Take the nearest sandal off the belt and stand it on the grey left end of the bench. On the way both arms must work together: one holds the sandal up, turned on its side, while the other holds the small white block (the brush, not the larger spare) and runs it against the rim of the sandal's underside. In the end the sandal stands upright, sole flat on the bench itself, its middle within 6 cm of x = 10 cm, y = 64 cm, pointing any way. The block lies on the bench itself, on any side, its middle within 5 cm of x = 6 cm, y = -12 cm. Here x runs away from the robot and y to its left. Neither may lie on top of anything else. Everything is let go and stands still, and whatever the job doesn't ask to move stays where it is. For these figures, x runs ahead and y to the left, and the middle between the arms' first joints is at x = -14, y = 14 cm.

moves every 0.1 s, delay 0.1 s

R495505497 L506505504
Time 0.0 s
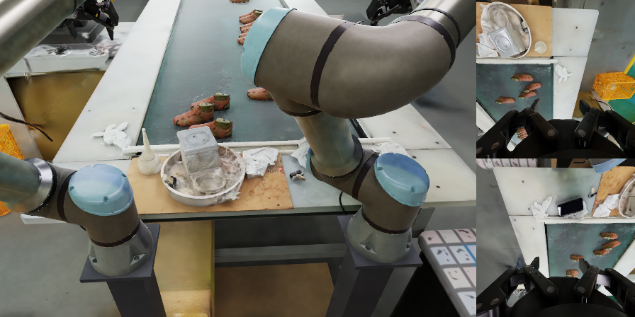C538 R598574483496589545400498496087 L403574474494589545400497493088

R490509494 L512510508500501500500
R479520486498498499500 L527523519498507502500
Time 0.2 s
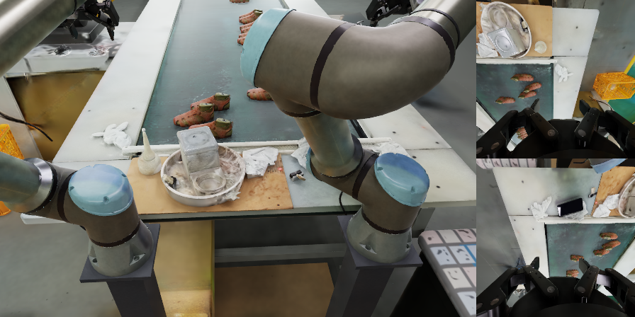C538 R597575483496589545400498496087 L404575475494589545400497493088

R471527481497497499500 L537531526497514503500
R461537474493493498500 L549540533494527506500
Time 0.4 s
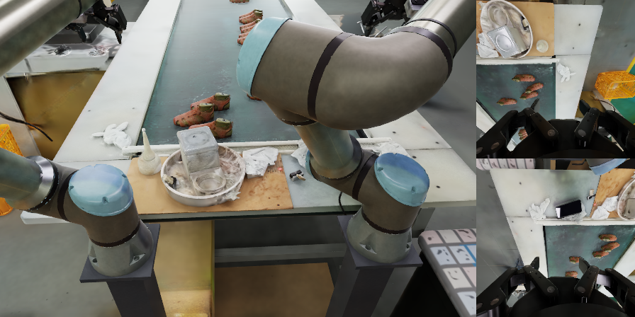C538 R593579480496590544400498495087 L409579478495590544400496498088

R456541472491491497500 L552543534492536508500
R453545469488488496500 L555546536490543510500
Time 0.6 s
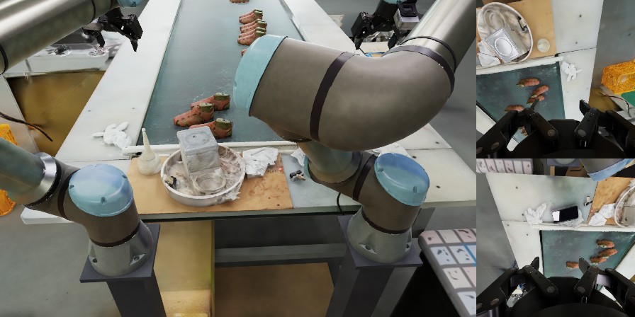C538 R586585475495592540400499491087 L418586485500591541401493515088

R453545469488489497500 L554546536490544510500
R455546470487488497500 L554545536490544509500
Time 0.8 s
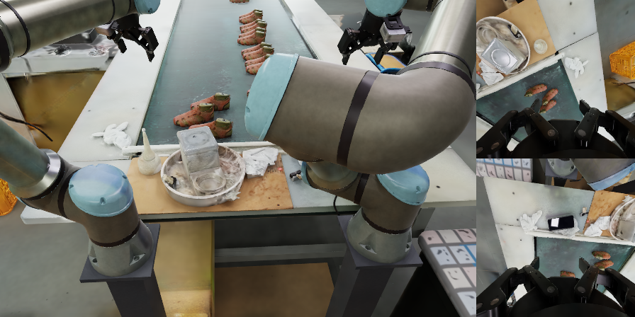C538 R577594469495594533401501483087 L427595491504594534410489542088

R455548470487488497500 L553546535490544509500
R458550472488488496500 L551549533490544509500
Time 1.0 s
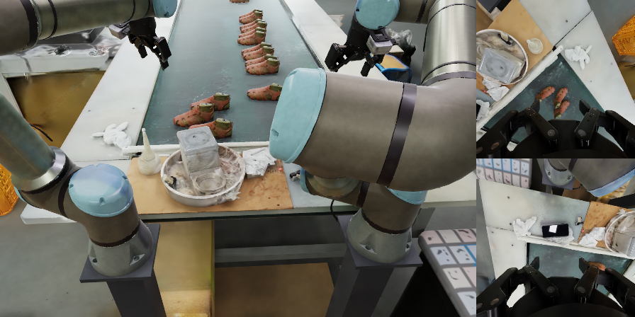C538 R569602463495597525403501476087 L437604498507596526426488566088

R460553473488489496500 L549552533490545510500
R464555475488489496500 L545557530490545510500
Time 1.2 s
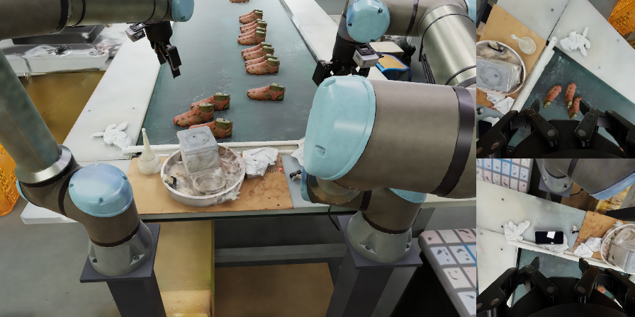C538 R562611458496598517405502469087 L446613505508598517448489585088

R466558476487488497500 L543560528490544510500
R469560479490490497500 L538564525491536508500
